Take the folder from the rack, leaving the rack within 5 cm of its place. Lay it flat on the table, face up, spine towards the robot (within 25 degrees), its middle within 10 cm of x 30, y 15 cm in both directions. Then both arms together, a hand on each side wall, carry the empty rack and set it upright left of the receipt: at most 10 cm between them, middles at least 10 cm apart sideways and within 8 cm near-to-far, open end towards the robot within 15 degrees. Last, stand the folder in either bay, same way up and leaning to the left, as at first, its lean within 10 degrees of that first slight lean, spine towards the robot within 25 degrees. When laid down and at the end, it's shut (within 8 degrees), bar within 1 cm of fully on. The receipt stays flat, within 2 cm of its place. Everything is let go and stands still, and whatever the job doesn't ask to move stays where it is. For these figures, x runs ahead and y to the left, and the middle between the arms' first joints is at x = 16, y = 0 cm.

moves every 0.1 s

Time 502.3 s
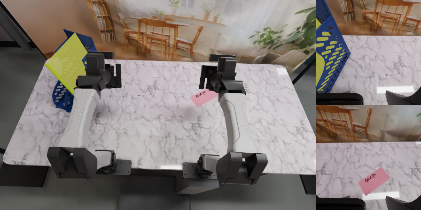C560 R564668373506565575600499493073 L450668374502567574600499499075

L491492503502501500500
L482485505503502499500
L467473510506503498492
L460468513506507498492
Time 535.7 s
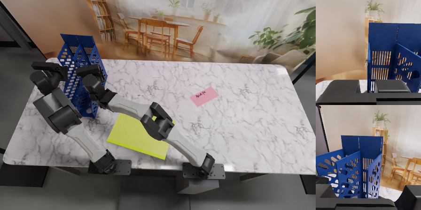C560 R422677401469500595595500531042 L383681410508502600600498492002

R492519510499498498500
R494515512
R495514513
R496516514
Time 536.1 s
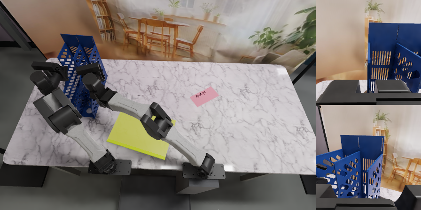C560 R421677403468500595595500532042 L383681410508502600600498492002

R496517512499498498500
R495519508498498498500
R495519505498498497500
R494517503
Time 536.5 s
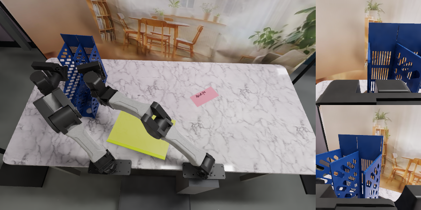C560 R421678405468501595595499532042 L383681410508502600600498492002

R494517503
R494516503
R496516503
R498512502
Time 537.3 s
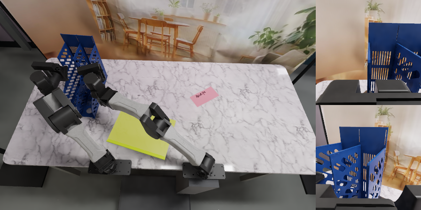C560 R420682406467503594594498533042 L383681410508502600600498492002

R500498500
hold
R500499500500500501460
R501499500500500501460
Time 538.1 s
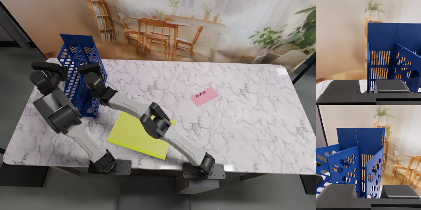C560 R420682407468503595595499532009 L383681410508502600600498492003

R499501498
hold
hold
hold
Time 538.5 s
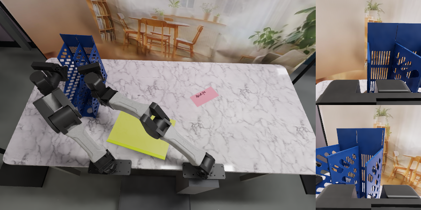C560 R420682407468502595595499532009 L382681410508502600600498492003

hold
hold
R503494499 L503493500
R506487499 L506487500
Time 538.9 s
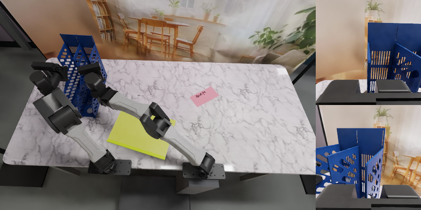C560 R420682407468502595595498532009 L383681410508503600600497492003

R510475499 L511475500
R514463499 L514464501
R514458499 L515458503503500503498
R513457500 L514456504504501504498
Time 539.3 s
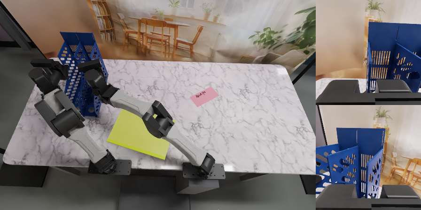C560 R423678406467504594594497533009 L385677409507506600600494494004

R509467499 L510466505505501504498
R504478498 L505475506504501504498
R502485498 L502480506504501503498
R502486498 L501481505504501503498
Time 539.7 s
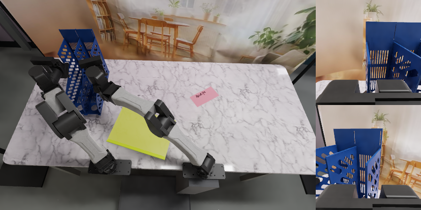C560 R425673407468503595595496532008 L388673408507506600600494493004

R502485498 L501480505504501504498
R502485498 L501480505504501504498
R502485498 L501481505504501503498
R502486499500500503493 L500481505504501503498
R501489498 L499484503503500503498
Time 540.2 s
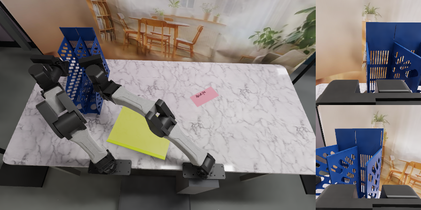C560 R426670407468503595595497532008 L388670410508504600600496492003

R499494498 L498490501
R499498499 L497496500
R499501499 L497500500
R499502499 L497501500
R499502500 L497502500
R499502500 L497502500
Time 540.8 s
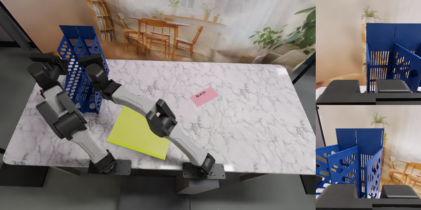C560 R426669407468502595595498532008 L389668410509503600600497491003

R499502500 L497502500
L498502500
L498501500
L499502500
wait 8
R510500501500503500492 L510501501
R521499503500505500492 L520500503
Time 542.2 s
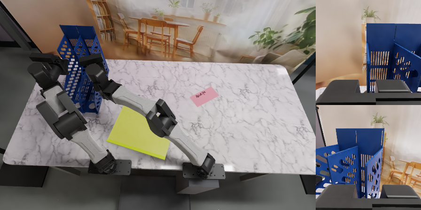C560 R427669407468502595595499532008 L389668410508502600600498492003

R536499505500508500492 L534500504
R547496507500510499492 L546500503
R547494507500510499492 L545500500
R548494507500510499492 L545502500
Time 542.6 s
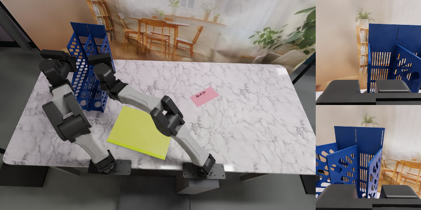C560 R438668409475502597597499525008 L401665413508501600600500492003

R548497505500510499492 L545506499498500497498
R545499504500510498493 L542509498498500497498
R547499505500510499493 L544510499498500497498
R549499505500510499494 L545510499497500497498
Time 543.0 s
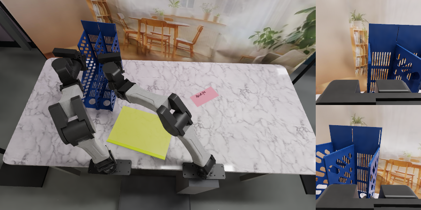C560 R451668410484503599599499516006 L413664414508501600600501492003

R547498504500510499494 L544510498497500497498
R548498504500509499494 L545510498497500497498
R549500503501507499495 L545512498497499497498
R548502503500506499495 L545514498496499497498
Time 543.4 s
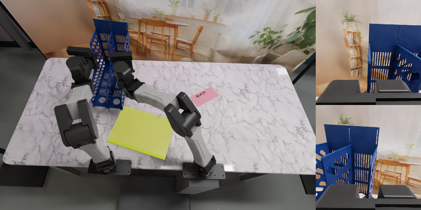C560 R465667411492502600600499508005 L427663416509500600600501491003

R549503504500505499495 L545516497496499497498
R548503504500504499495 L544516497496499497498
R546503503 L542516496496499497498
R546502503500502499496 L542516497497499498498
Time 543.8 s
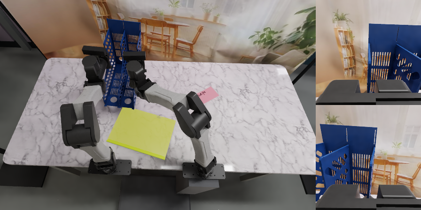C560 R480667413497503600600499503004 L442664417509501600600501491003

R546502503 L543516497497499498498
R545502503501502499496 L542516497497499498498
R544502502 L542517497497499498498
R545504502500501499497 L543518498496499498498
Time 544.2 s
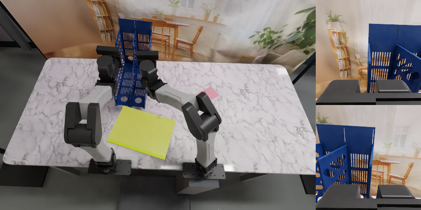C560 R494667414500502600600500500003 L456664418508500600600501492003

R544506502500501498497 L543521499495500498498
R545507503500501499497 L544521501495500498498
R546508503499501498498 L546522504496501498498
R545507502499501498498 L546519506497501499498
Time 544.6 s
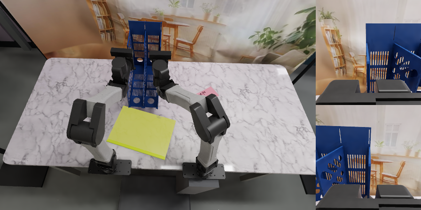C560 R508669415502503600600499498002 L469667418507502600600501493003

R546503502500502499498 L546513507
R546501502 L546510507
R545501502502502500498 L546510507
R547502502 L547512506
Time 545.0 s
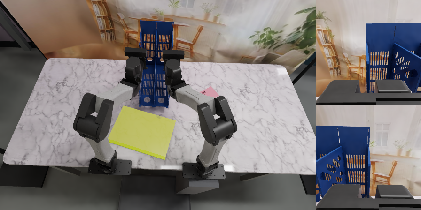C560 R522669417504503600600500496002 L483667419507501600600501493003

R547504501501502499498 L547513506497501499498
R547504501500503499498 L546514506497501499498
R544508501500503499498 L544517505
R540511500 L540520504
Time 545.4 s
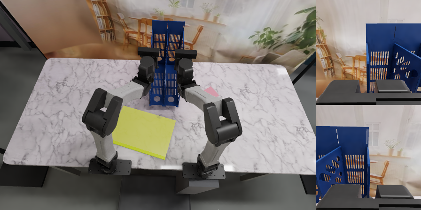C560 R536670418506503600600500494002 L497668421507501600600501493003

R535514499 L535523503497501500499
R526511497500502499498 L526521502497501500499
R517513496 L517522501
R511515496 L511524500
